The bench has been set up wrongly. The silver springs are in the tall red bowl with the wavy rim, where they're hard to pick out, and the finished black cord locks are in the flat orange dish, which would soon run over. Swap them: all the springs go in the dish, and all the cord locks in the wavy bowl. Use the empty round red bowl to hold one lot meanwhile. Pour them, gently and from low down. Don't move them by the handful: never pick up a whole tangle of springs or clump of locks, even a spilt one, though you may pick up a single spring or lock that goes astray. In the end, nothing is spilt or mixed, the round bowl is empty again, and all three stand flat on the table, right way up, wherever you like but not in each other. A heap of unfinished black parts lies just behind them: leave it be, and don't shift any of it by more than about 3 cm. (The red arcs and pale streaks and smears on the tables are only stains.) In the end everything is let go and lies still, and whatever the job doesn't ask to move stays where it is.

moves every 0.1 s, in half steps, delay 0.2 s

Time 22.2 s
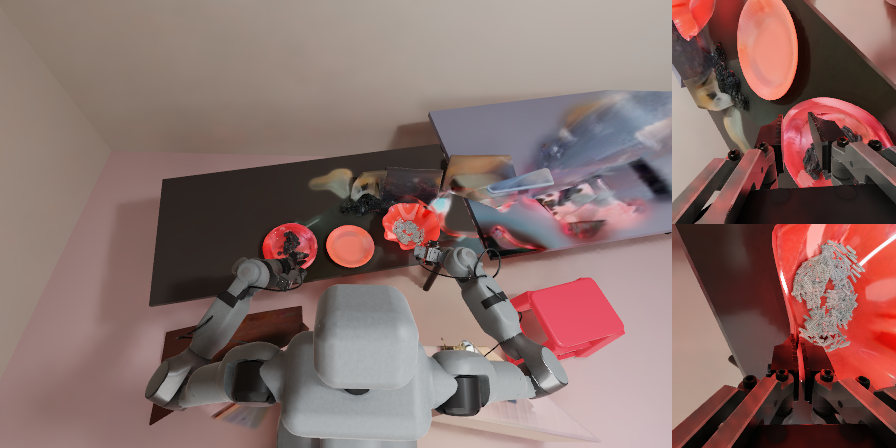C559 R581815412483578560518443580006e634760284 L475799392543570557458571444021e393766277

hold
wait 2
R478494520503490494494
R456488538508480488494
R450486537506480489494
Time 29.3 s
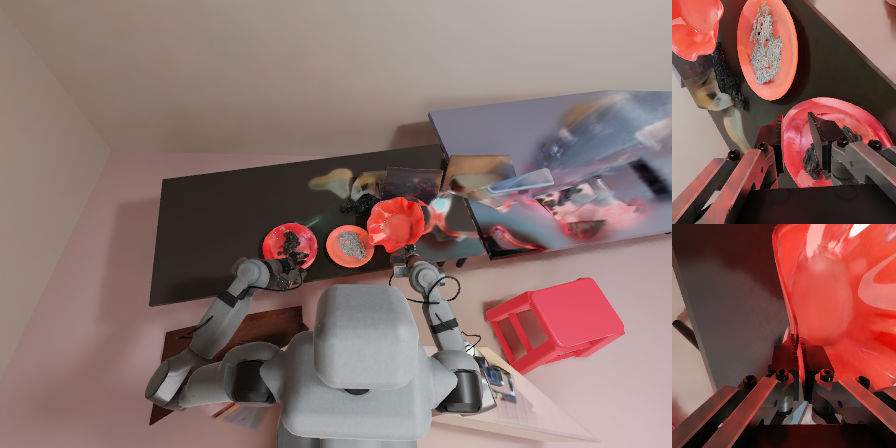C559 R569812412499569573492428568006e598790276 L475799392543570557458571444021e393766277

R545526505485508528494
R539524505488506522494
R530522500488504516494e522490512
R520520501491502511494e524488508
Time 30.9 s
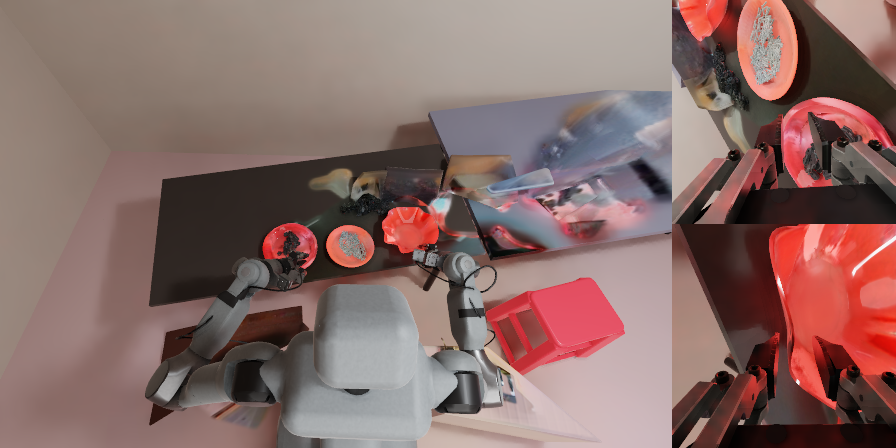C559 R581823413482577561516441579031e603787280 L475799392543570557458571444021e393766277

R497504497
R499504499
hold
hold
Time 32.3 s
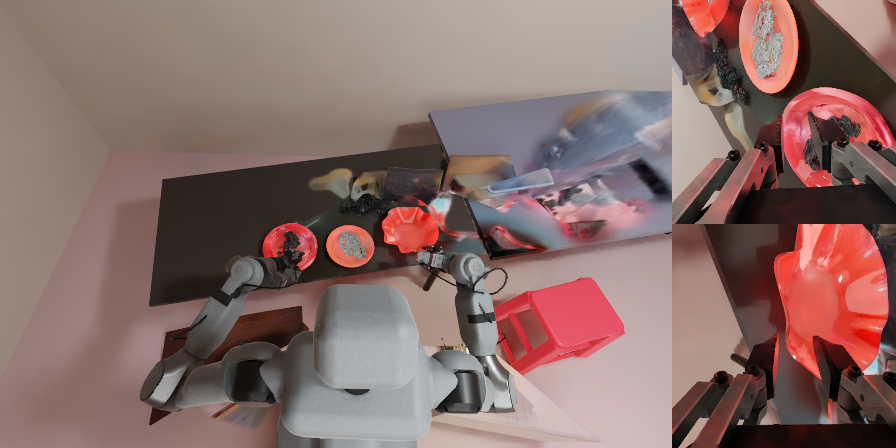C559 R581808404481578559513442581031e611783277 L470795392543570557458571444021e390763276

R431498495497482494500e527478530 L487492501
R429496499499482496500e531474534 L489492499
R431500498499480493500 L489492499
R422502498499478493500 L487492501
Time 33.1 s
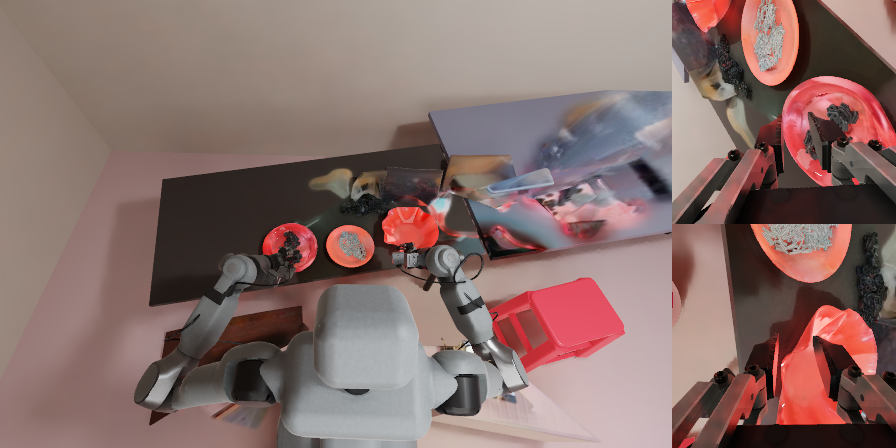C559 R555807403474581553489443582031e617776289 L466792392543570557458571444021e388760275

R453500499499488496500 L491496502
R450500499497486497500e511478539 L490496501
R438502500499482496500e509474551 L489494499
R429504499500480492500 L487494501
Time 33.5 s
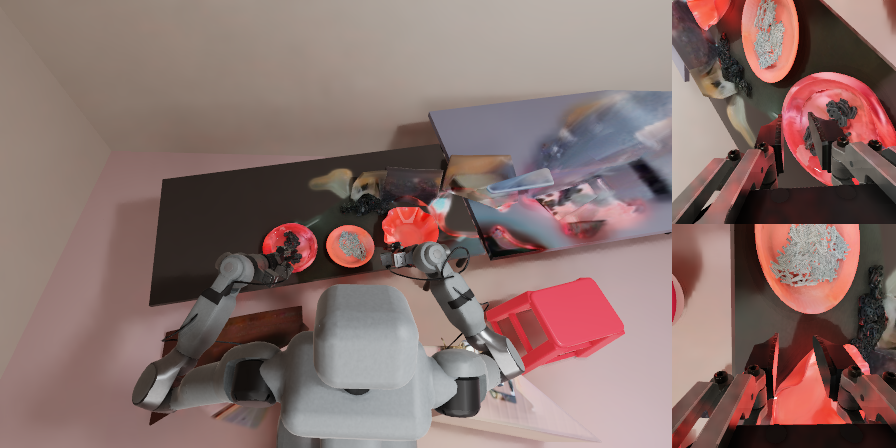C559 R542808402471583548476446581031e616775298 L464791392543570557458572444021e388759275

R456502499499488496500 L493498501
R452500498499488499500 L492496500
R439502499499484496500e490480552 L489494499
R421502496499480493500e487474566 L486492502
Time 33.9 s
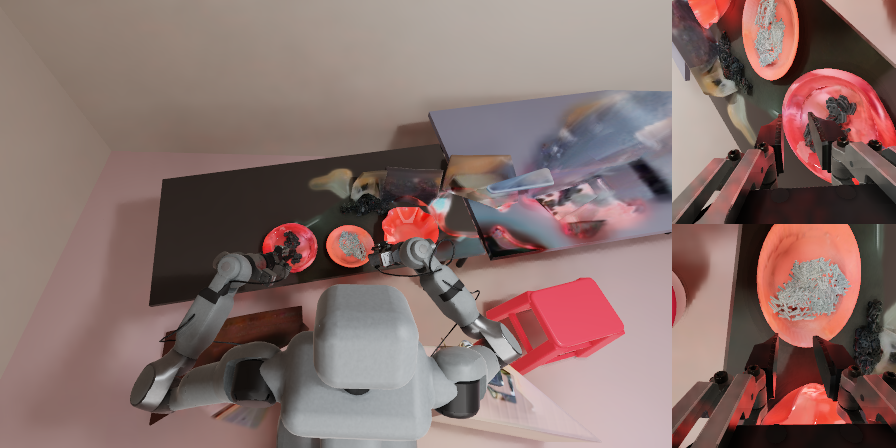C559 R533808402470584545468447578031e615772306 L463790392543570557458571444021e387758274

R457500504500488494500 L490496501
R455502501499488496500 L490496501
R439504499497484494500e479480551 L490496501
R422502498499478496500e473474562 L487494501
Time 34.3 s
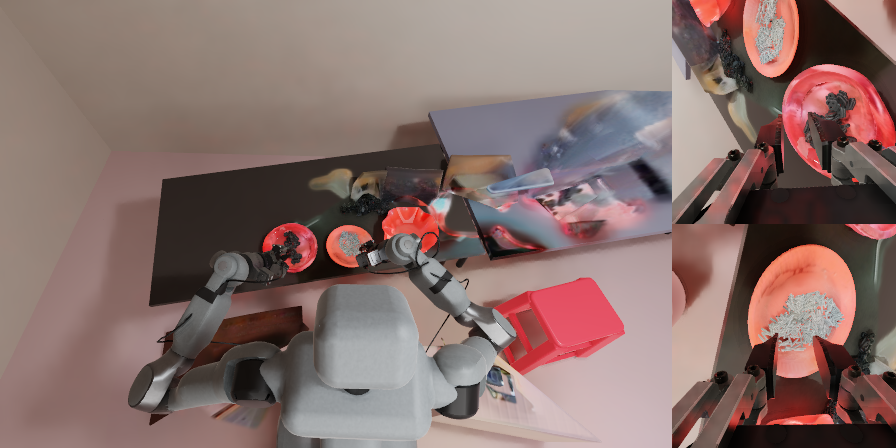C559 R519809401468586539456450575031e611768317 L461788393543570557458572444021e386757274

R459500502500488497500 L490496501
R456502499499488496500 L490496501
R436504498497484494500e468476551 L489494499
R422502498499480493500e462468562 L487492501
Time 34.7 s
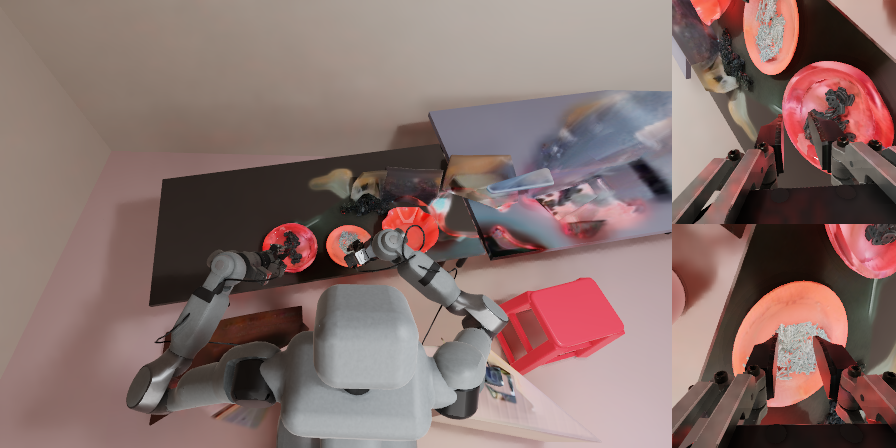C559 R510810401467587536448452571031e607765325 L460787393543570557458572444021e386756273

R460500504500488494500 L490496501
R456502499499488496500 L490496501
R439504499499484496500 L490496501
R427502497499480496500e458466552 L487494501
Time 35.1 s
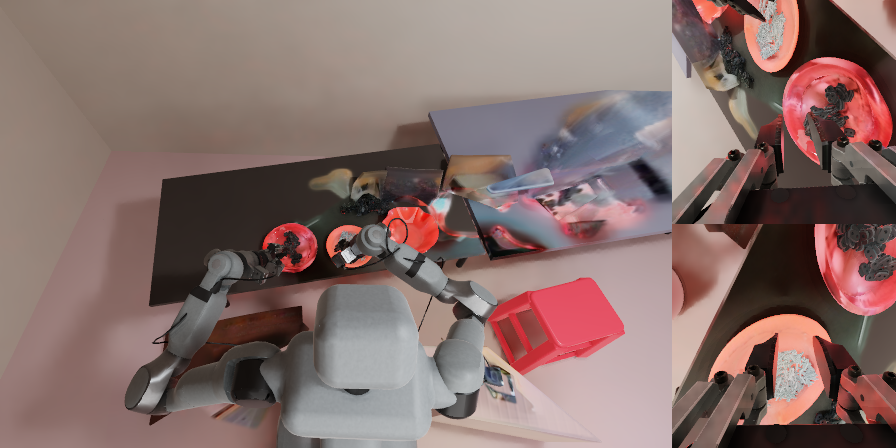C559 R497810400467589531438455564031e600760335 L458786393543570557458572444021e385756273

R459502499499488496500e482458543 L492496500
R470500506500492494500 L493498501
R466502501499490496500 L493498501
R462502497499490499500 L492498500
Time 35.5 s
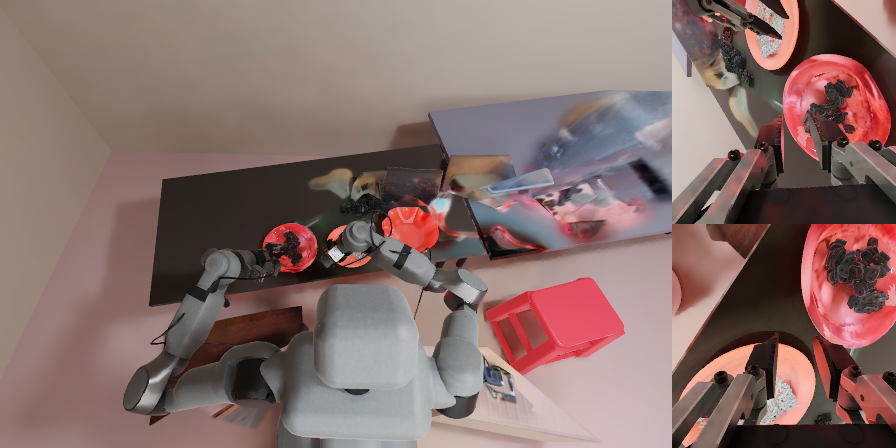C559 R487811400467590527431457558031e593756342 L456785393543570557458572444021e385755273

R473502500499494499500e489466526 L493498501
R476502497499494499500e493458528 L494498500e494490503
R486498505502494496500 L496498501
R484500501 L496498501
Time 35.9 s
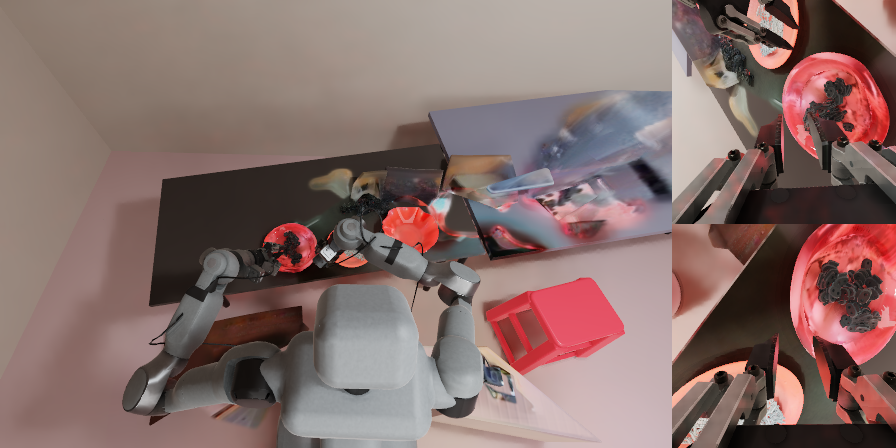C559 R482811400467591525428459555031e590753345 L455784393543570557458571444021e385754273

R482500498500496500500
R483502496500494500500e494474517 L496498501
R483500499e493466520 L496498501
R494498505
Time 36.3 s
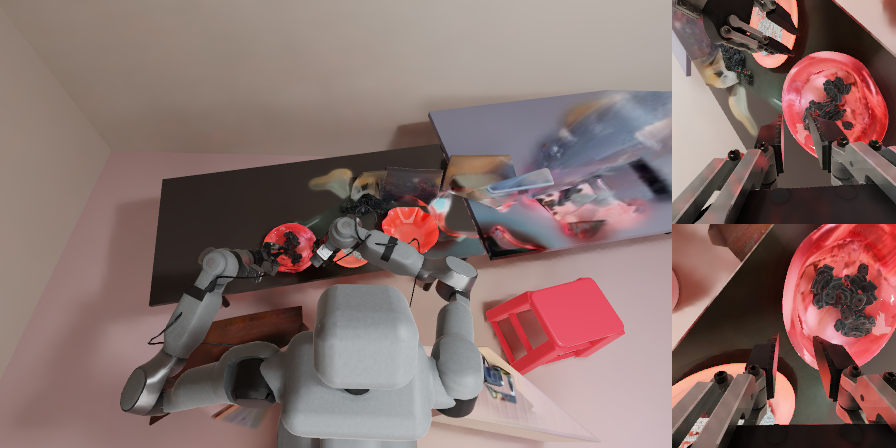C559 R479811399466591523426459553031e588749348 L455784393543570557458571444021e384754272

hold
R497500497
R496500498
R496500498
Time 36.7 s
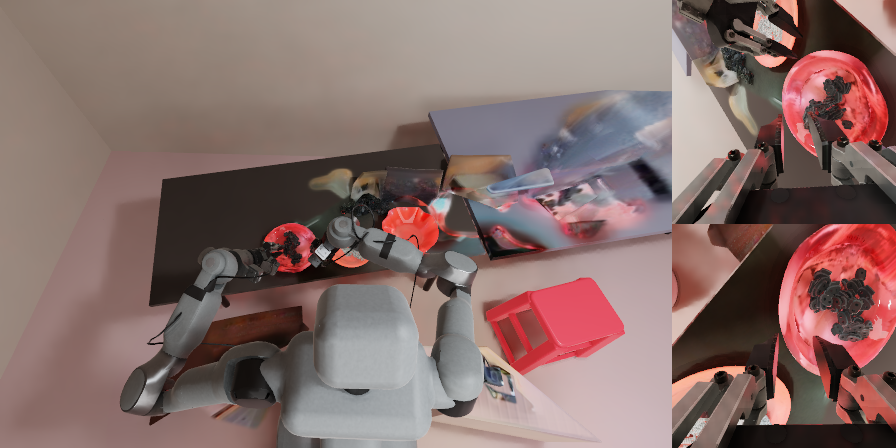C559 R478811400467591524425459553031e588746349 L455784393543570557458571444021e384753272

hold
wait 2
R496522501
R490546504
R490560504
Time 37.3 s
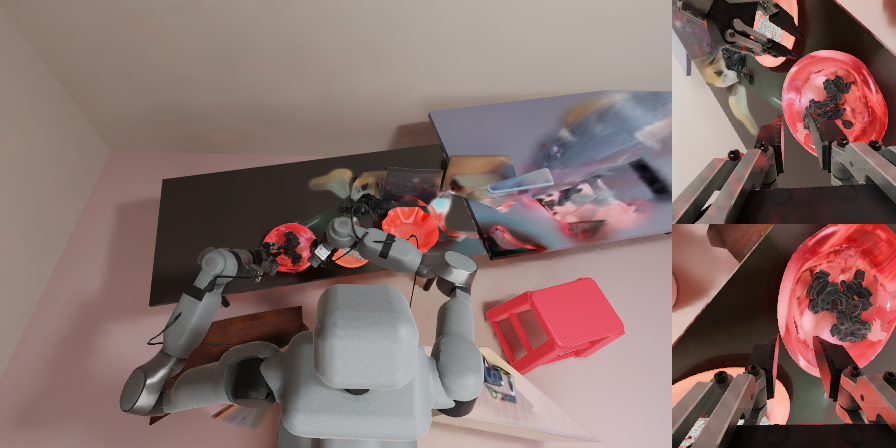C559 R477812400466591524426459552031e587747349 L455784393543570557458571444021e384753272

R490554504
R496532504e489500502
R496528504e488496505
R494526511
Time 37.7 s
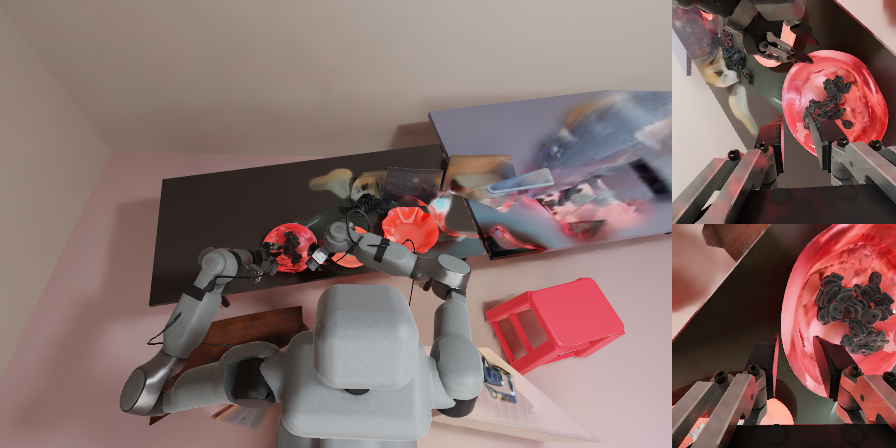C559 R475822400466591523425459552031e584750349 L455784393543570557458571444021e384753272

R494526505
R496522504
R496518504
R496516504
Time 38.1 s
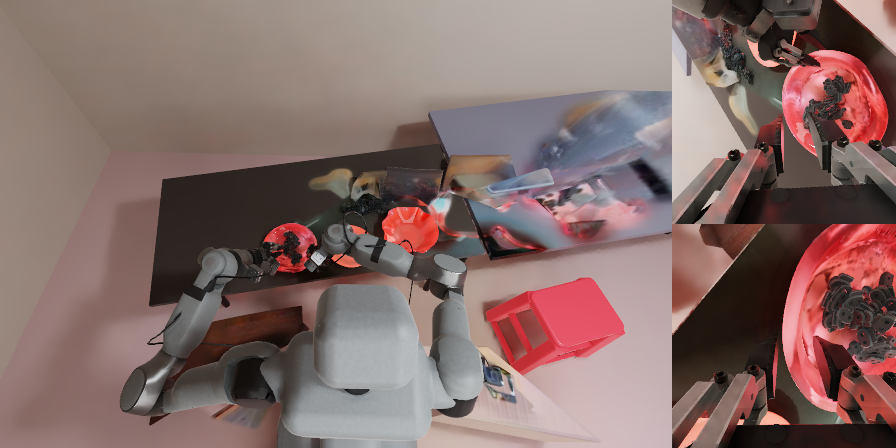C559 R474826402466591524425459553031e582750349 L455784393543570557458571444021e384753272

R496516504
R496516504
R499512501
R497504503499500499468
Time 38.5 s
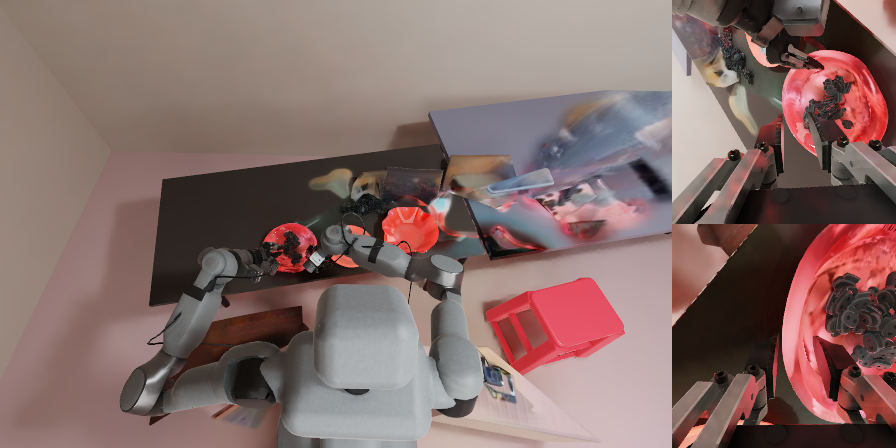C559 R472829403466591524425459553031e580751349 L455784393543570557458571444021e384753272

R494500505499498499468
R496498504501498499480
R501500504501500499495
R503500503500500500495
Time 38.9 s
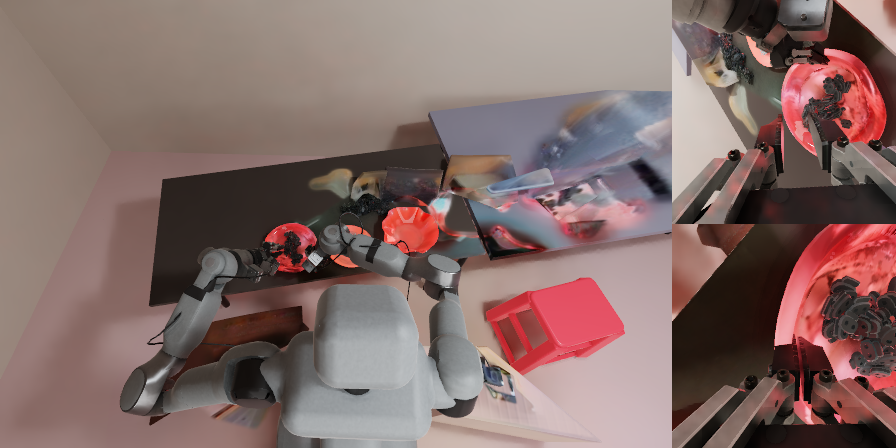C559 R471830403467592523425460552005e579751349 L455784393543570557458571444021e384753272

R501500501500502500495
hold
hold
hold
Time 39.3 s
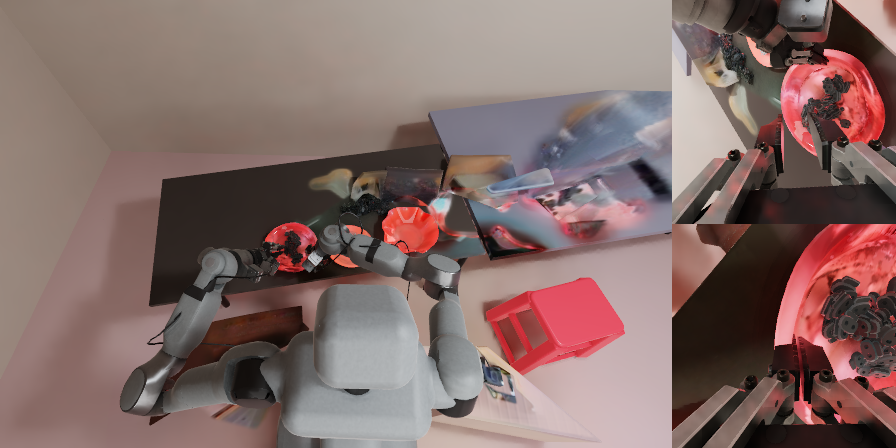C559 R471830403467592523425460552005e579751349 L455784393543570557458571444021e384753272

hold
R501486501
R501472501
R498450504
R497436506
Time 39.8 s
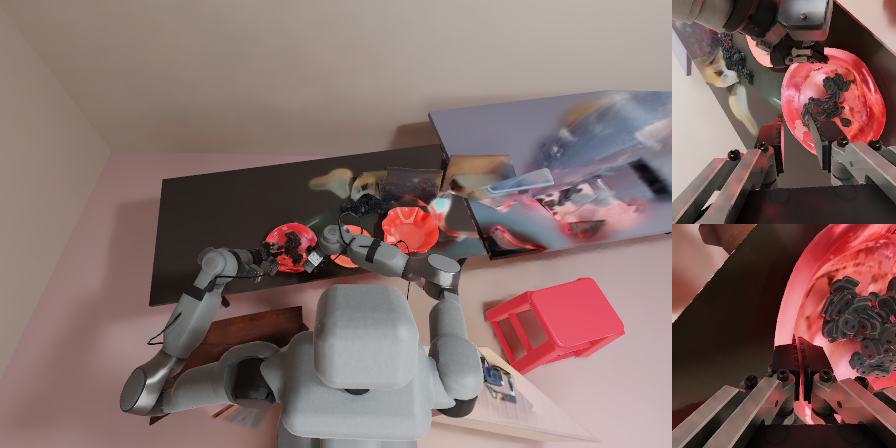C559 R472828403468592523425461553005e579750350 L455784393543570557458571444021e384753272

R495456507
R498480507
R500496503
R500496503
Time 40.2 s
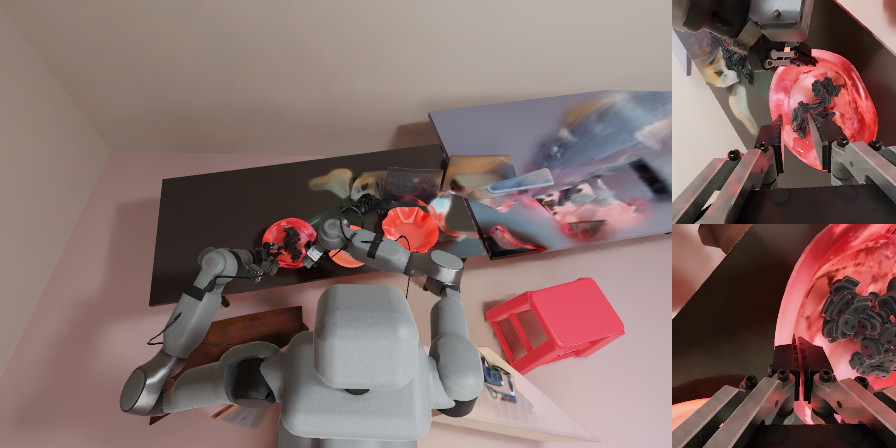C559 R472821403467592523425460553005e581748351 L455784393543570557458571444021e384753272

R500496503
R500496503
R500496503
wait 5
R528494504500510503495
R558488507498520504495
R569488510498522507495
R562484506498520507495
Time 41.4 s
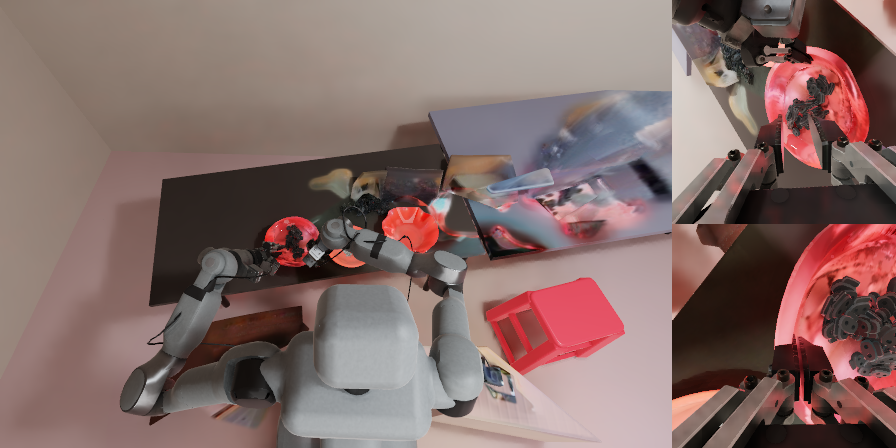C559 R480819405468591526431459560005e587748349 L455784393543570557458571444021e384753272

R565484506498522507495
R563484507500522506495
R563486507500522506495
R562484509498522507495
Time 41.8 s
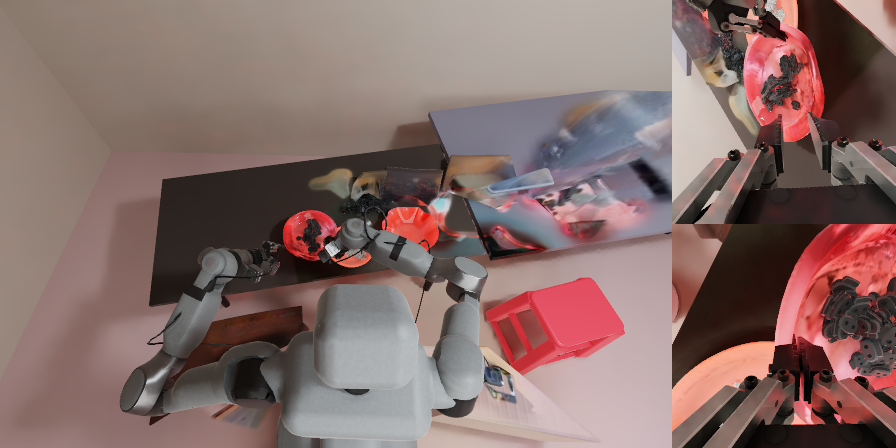C559 R492816408469590530443457570005e597748344 L455784393543570557458571444021e384753272

R563484510498522507495
R563484513500524506495
R563484513498524507495
R562484514498522507495e533516465
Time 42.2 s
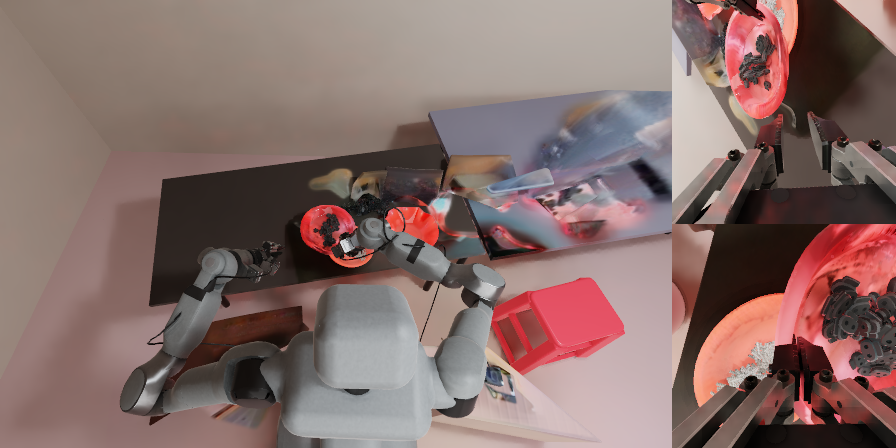C559 R508812410471589535459455580005e608749338 L455784393543570557458571444021e384753272

R564484517500524506495e530518465
R564484514498524507495
R564484514498522507495
R564486520500524506495
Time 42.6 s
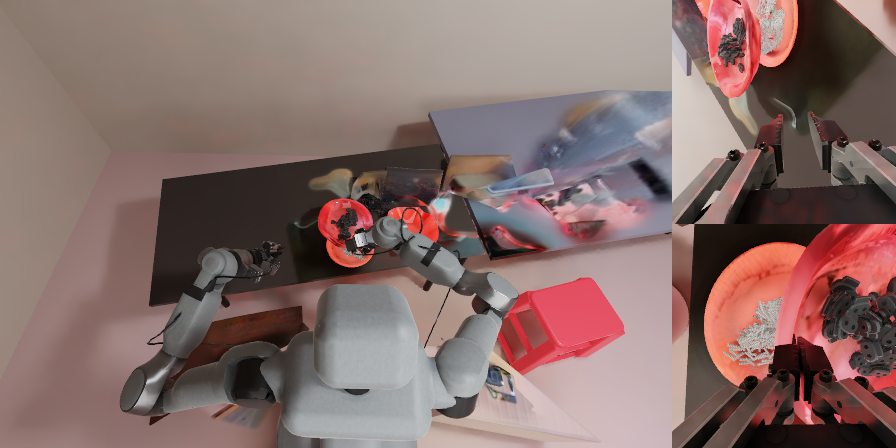C559 R520809413473588538474455585005e614750332 L455784393543570557458571444021e384753272

R564488520498524507495
R559490517498522507495e517518468
R560494516501520510495e519528456
R556502511502518517495
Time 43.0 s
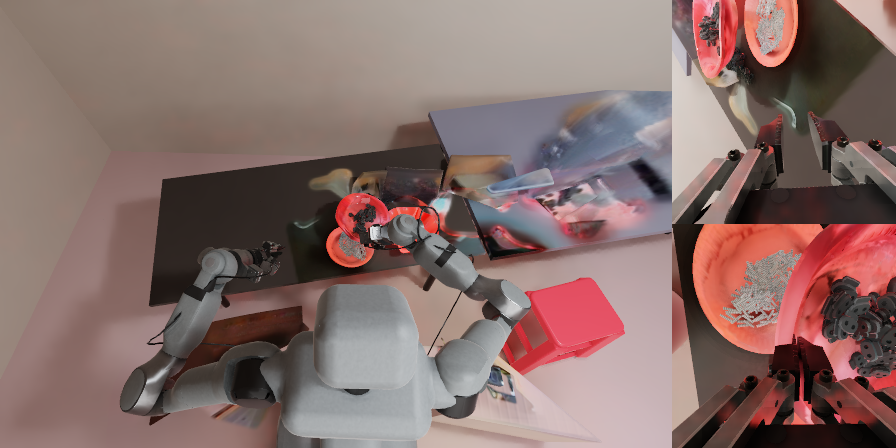C559 R533806418476587542491455589005e620751325 L455784393543570557458571444021e384753272

R546504506502512523495
R530502500503504527495
R519500497507502529495
R517502498507502529495
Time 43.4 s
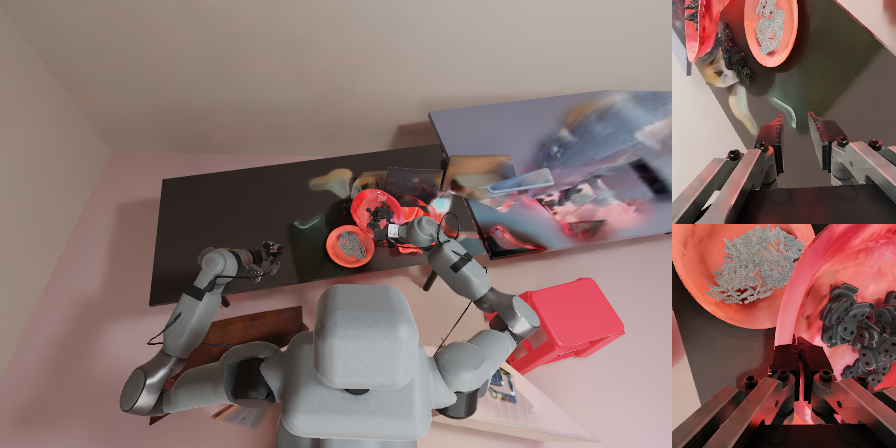C559 R542805420463580547507452588005e626756313 L455784393543570557458571444021e384753272

R509500495504500529495
R510498499504502529495e504526451
R513498499506502527495e502524452
R510500496504502529495
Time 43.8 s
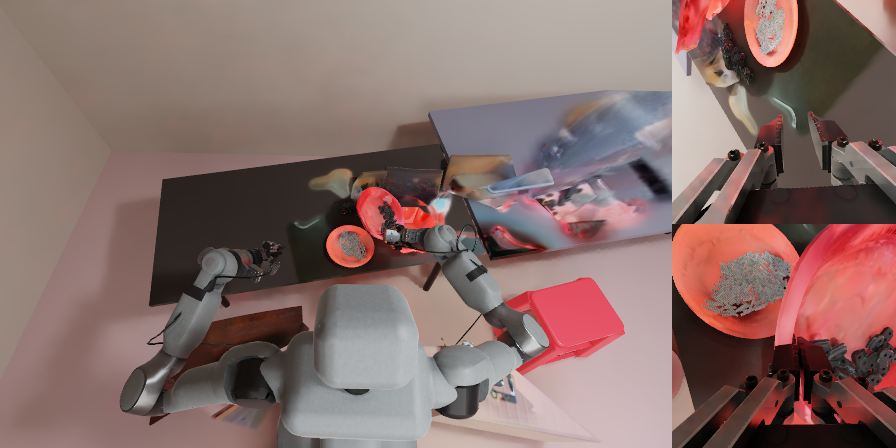C559 R543803419449570550516451586005e628759304 L455784393543570557458571444021e384753272

R513502496504500526495
R514504498504500526495
R514504498505502523495
R514506498503502521495
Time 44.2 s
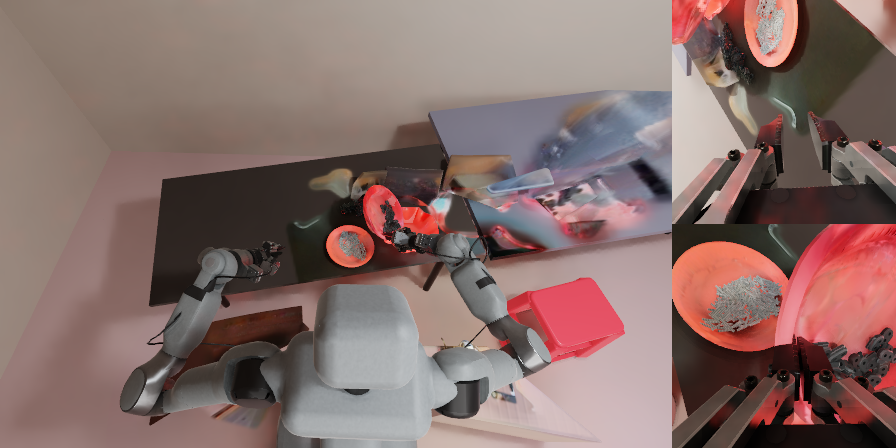C559 R544802419436556552526452584005e629763296 L455784393543570557458571444021e384753272

R511504498503500521495
R511504501503502521495
R510506499503502521495
R510506496505500520495
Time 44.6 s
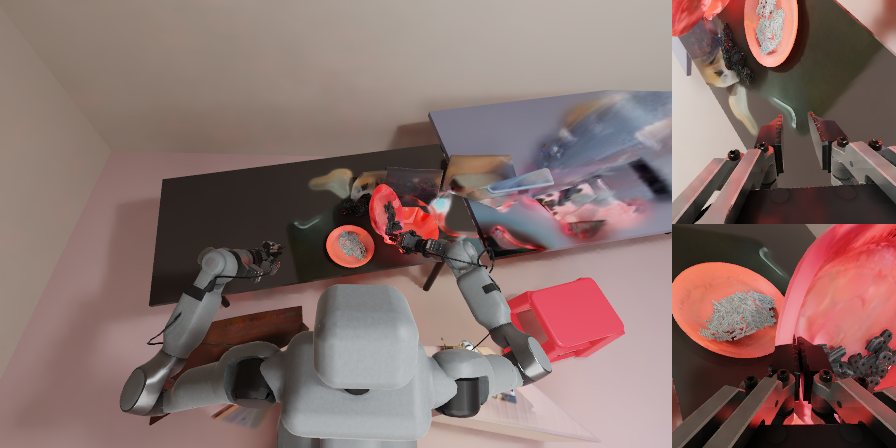C559 R547801418428544554534454582005e628765292 L455784393543570557458571444021e384753272

R511508498503500519495
R510508499502502520495
R510508496503502521495
R510510496505500520495
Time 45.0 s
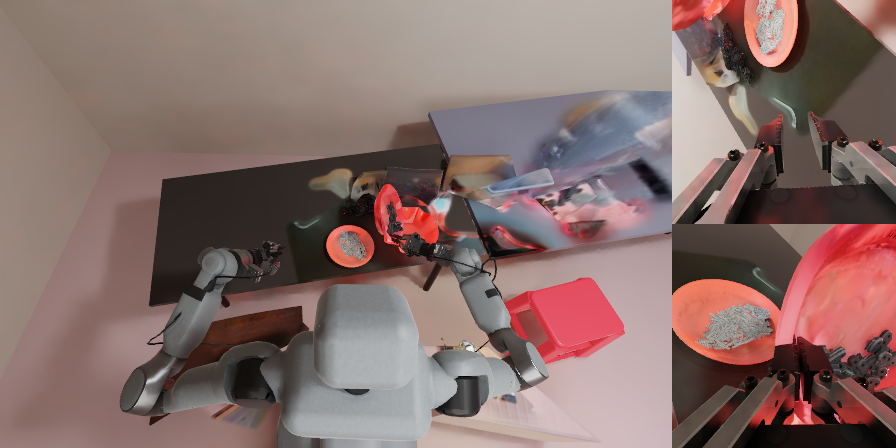C559 R549801418423531555540456581005e626768289 L455784393543570557458571444021e384753272

R513508496503500519495
R511504498502500520495
R511502498503500521495
R511502498503500521495
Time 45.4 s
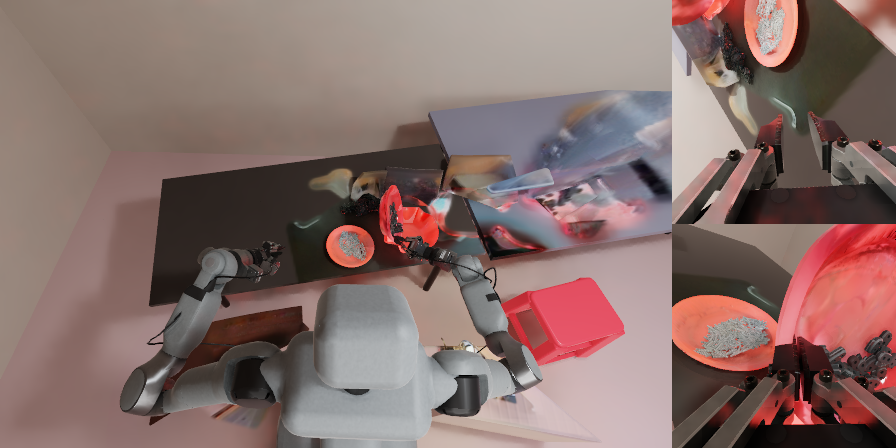C559 R551802417419518556546460579005e623771288 L455784393543570557458571444021e384753272

R513504496503502519495
R514502498503502519495
R512500495503500521495e466528501
R513500496503500521495e462530505
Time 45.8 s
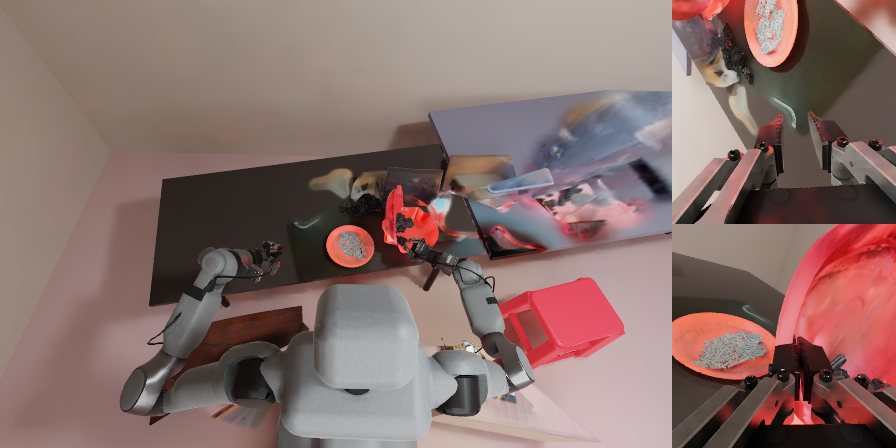C559 R554801417418504557552465578005e619775289 L455784393543570557458571444021e384753272

R516500499503502521495
R518500499503502519495
R514498498503500519495
R514496498505500520495e457526512
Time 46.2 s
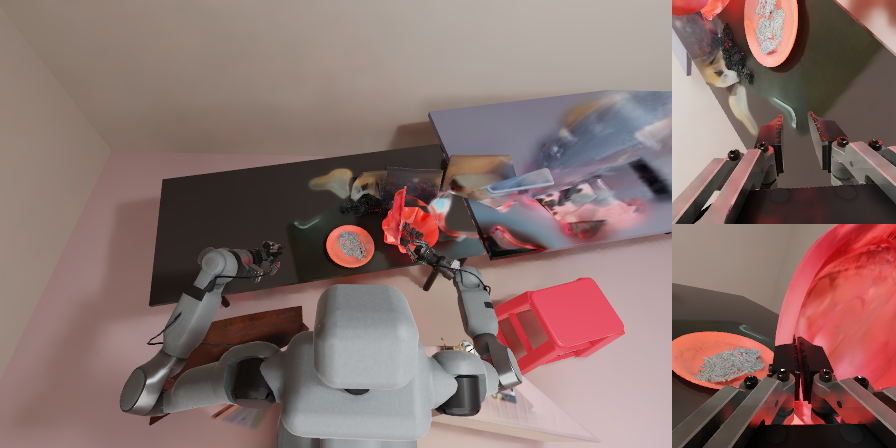C559 R557799416418489556557472577005e612780290 L455784393543570557458571444021e384753272

R513496499503502519495e454526509
R513488502502504517495
R510482499502500511495
R503478497501500507495
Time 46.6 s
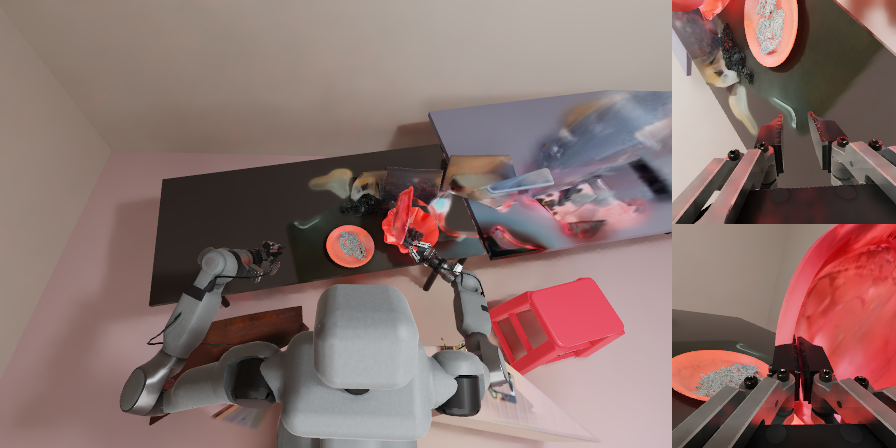C559 R560797416420478556560477576005e607783292 L455784393543570557458571444021e384753272

R503472500503500506495
R502470496e488508492
R500484497e488508492
R499492499
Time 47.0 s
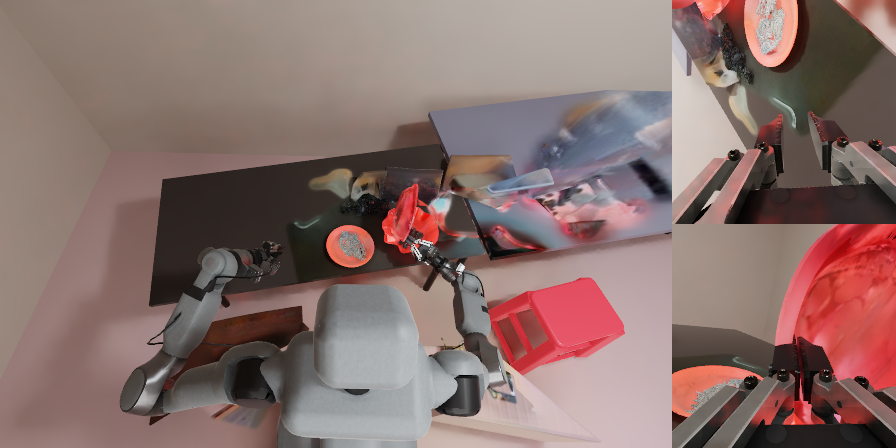C559 R561793416421475556561478577005e606784291 L455784393543570557458571444021e384753272

R496502496
R496504496
R496504498
R496504498
R496502498
hold
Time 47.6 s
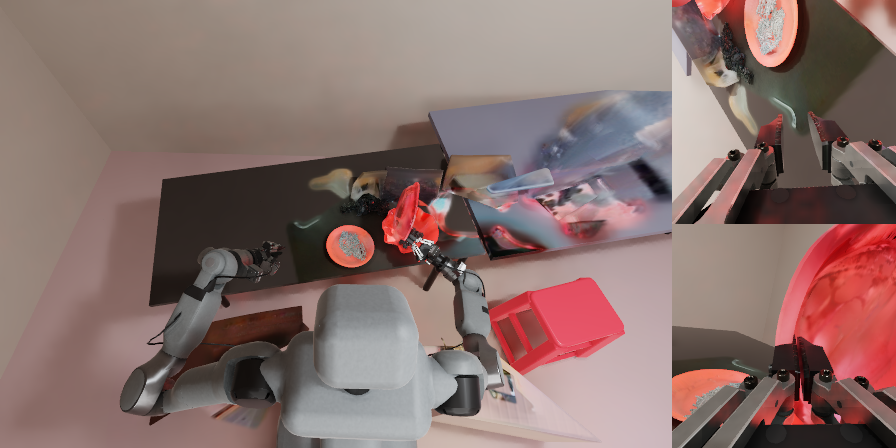C559 R561791416421474556561478576005e606784291 L455784393543570557458571444021e384753272

hold
R475504493503494486495
R452506489507490472495
R447498489510488469495
R447494489510486469495
R445496490510486466495
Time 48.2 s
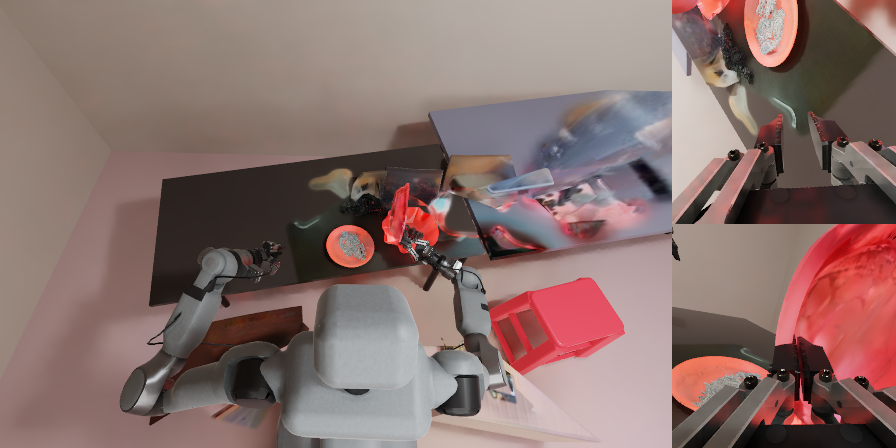C559 R553793414415486550552466579005e607783291 L455784393543570557458571444021e384753272

R447494492510486466495e501496510
R444498492510486469495e495500513
R446498495511488471495
R445510493510488469495
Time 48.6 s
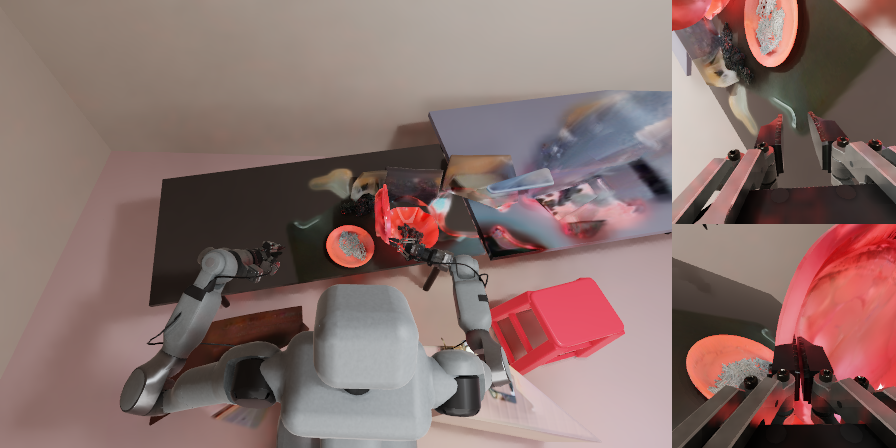C559 R541795411409505541533451580005e609781293 L455784393543570557458571444021e384753272

R444518492510486466495
R442522493510486466495
R444520494510486469495
R441520494510486469495
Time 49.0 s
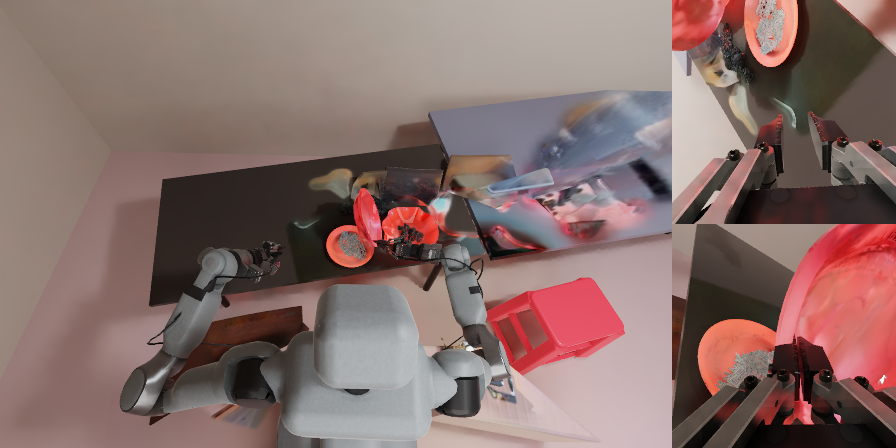C559 R530800410409525533512440579005e609780297 L455784393543570557458571444021e384753272

R438520494509488468495
R435516494510488469495
R435516494510486469495
R435516494510486469495
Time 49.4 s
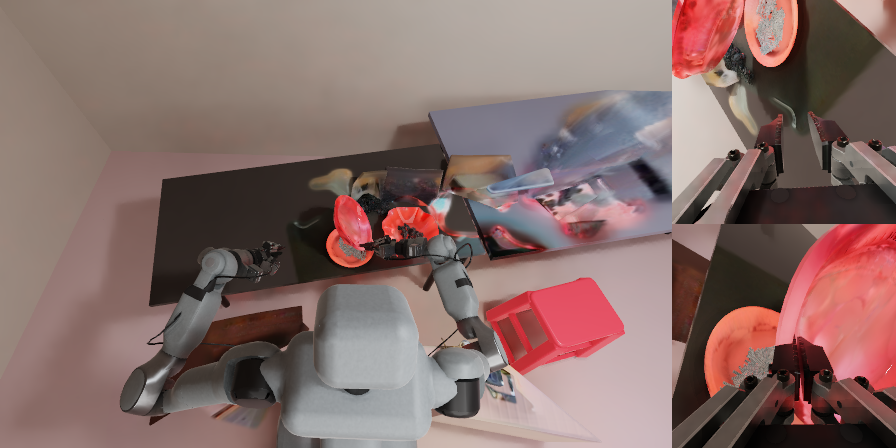C559 R518807408415545527489435575005e607779303 L455784393543570557458571444021e384753272

R435514494510486469495
R431516492509486468495
R432516494509486468495
R430514494510484469495
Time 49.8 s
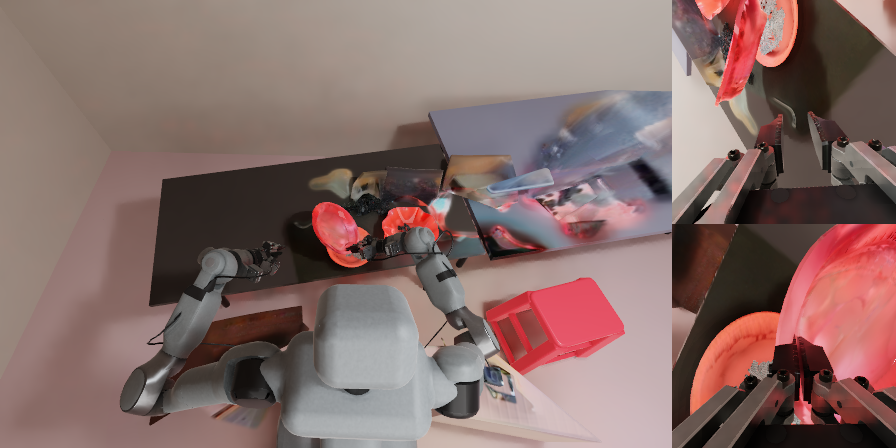C559 R504812407428565522464437568005e600778313 L455784393543570557458571444021e384753272

R431514495510486469495
R430516494509486468495
R430518494509486468495e457466569
R430518494509486468495e455458573
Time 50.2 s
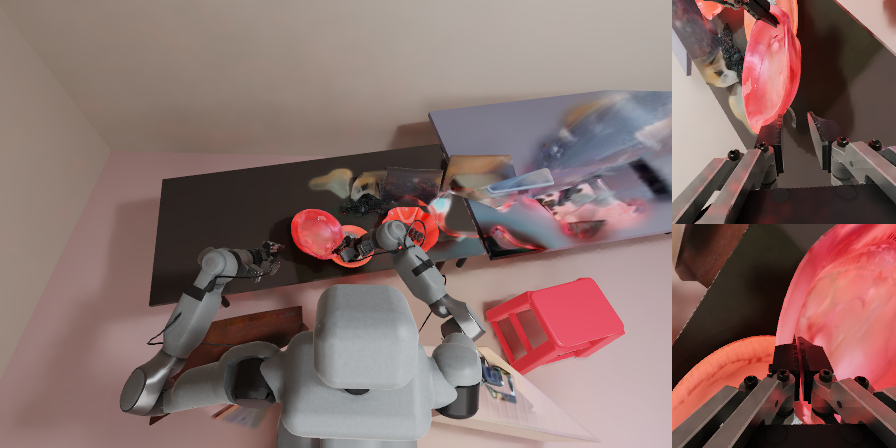C559 R492816405441578520445443561005e592775323 L455784393543570557458571444021e384753272

R435520497509486468495
R456512497507492480495
R467514500505494485495e480462543
R472522501505494482495e479454549
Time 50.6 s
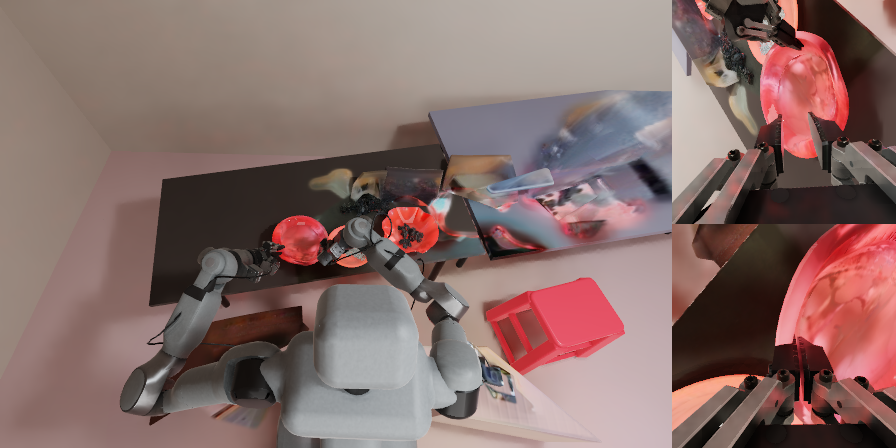C559 R478820403456588520429452552005e582768336 L455784393543570557458571444021e384753272

R467516503505494482495
R479512500503496489495
R490516504502498493495e493474522
R496520504e502470523
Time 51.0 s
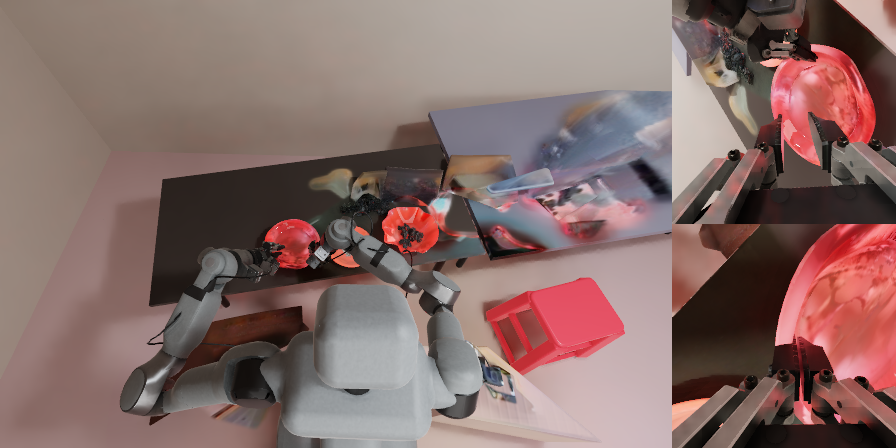C559 R473823403464591521423458548005e578763341 L455784393543570557458571444021e384753272

R501518507
R503516506502500496495
R500516503
R494514503e499480514
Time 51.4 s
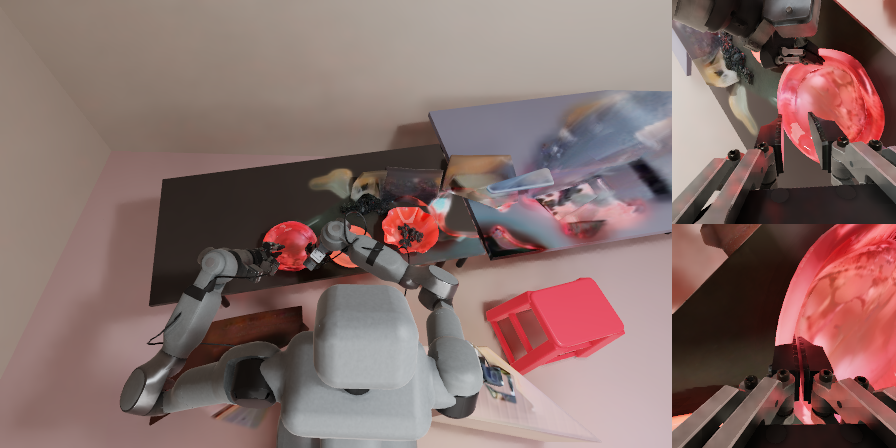C559 R472827403466592521422460547005e577760344 L455784393543570557458571444021e384753272

R497514503500500497495e499478517
R507510507
R501504504501502499531
R500502503501502499531
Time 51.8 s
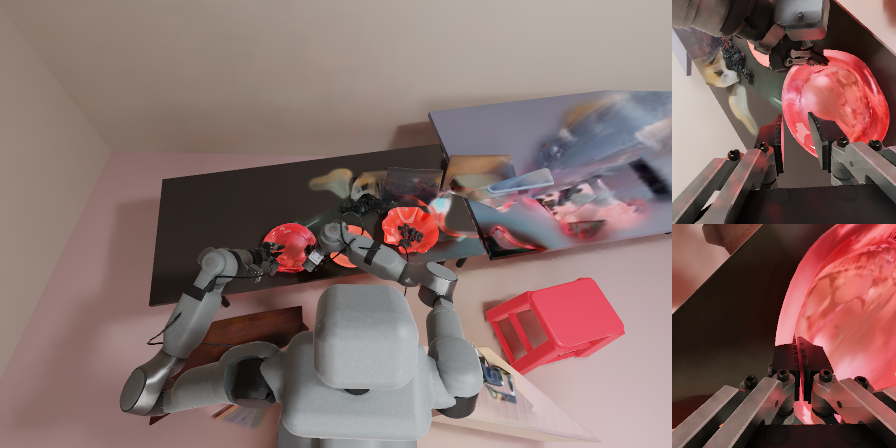C559 R471829403467592521421461547005e576758346 L455784393543570557458571444021e384753272

R500502503500500500524e504488507
R501502501500500500508e504488507
R508502506
R507504505
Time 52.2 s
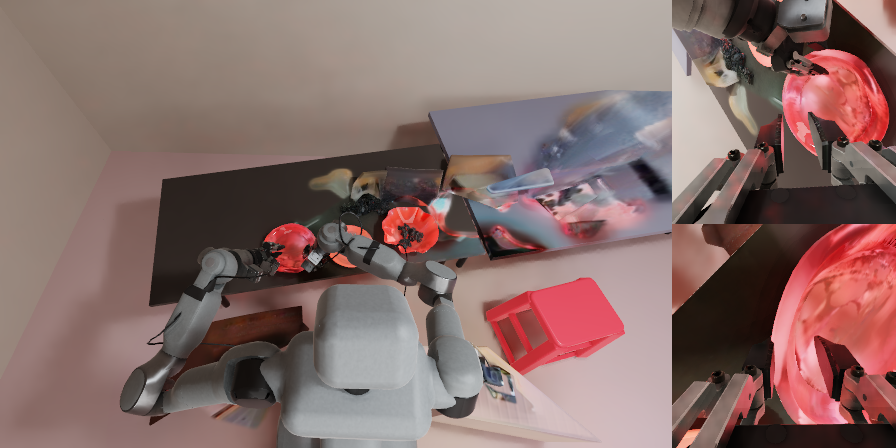C559 R470829403467592521421461547035e576757346 L455784393543570557458571444021e384753272

R503502500
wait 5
R509480495
R519460488
R517440490
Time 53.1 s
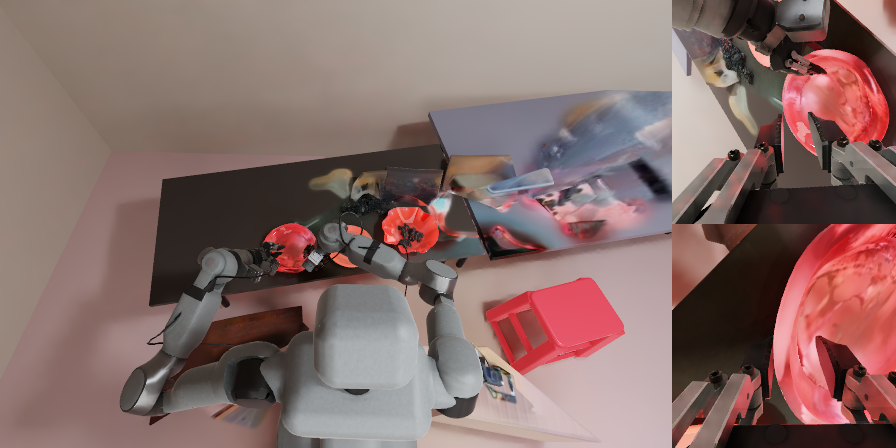C559 R473827402468592521421461547036e578755347 L455784393543570557458571444021e384753272

R513432488
R506426483e529454520
R504424478e529446523
R503438462504498499510
